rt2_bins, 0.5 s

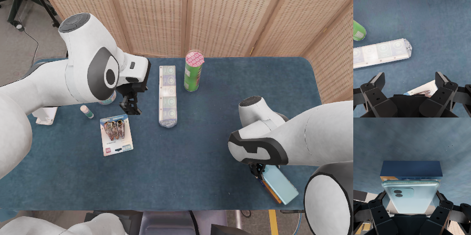R 311 -325 45, -49 -47 -74, 68 -73 1, 72. L 444 174 240, 0 -25 -97, -100 0 0, 85. Camera 152 3 862, 37 7 -93, 15 -99 -1

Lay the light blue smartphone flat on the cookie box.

0 129 128 127 128 128 128 0 128 128 128 128 128 128 0
